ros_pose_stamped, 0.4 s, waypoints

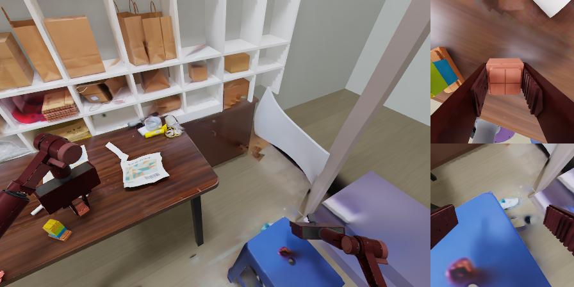R 610 -390 -154, 61 2 -79, -1 -100 -4, 92. L 575 465 39, -4 10 -99, 81 -59 -9, 31. Base. Camera 182 1 692, 75 -1 -66, -1 -100 1
right_pose: {position: {x: 0.6096, y: -0.3898, z: -0.1538}, orientation: {x: -0.946, y: 0.013, z: -0.322, w: 0.017}}
right_gripper: {position: 0.0920}
left_pose: {position: {x: 0.5752, y: 0.4646, z: 0.0393}, orientation: {x: -0.891, y: -0.452, z: -0.005, w: 0.052}}
left_gripper: {position: 0.0308}
base: {forward: 0.0000, left: 0.0000, turn_left: 0.000}

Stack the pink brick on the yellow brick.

right_pose: {position: {x: 0.6103, y: -0.3898, z: -0.1533}, orientation: {x: -0.946, y: 0.013, z: -0.323, w: 0.018}}
left_pose: {position: {x: 0.5769, y: 0.4611, z: 0.0523}, orientation: {x: -0.854, y: -0.513, z: -0.011, w: 0.089}}
left_gripper: {position: 0.0253}
base: {forward: -0.0001, left: 0.0000, turn_left: 0.000}
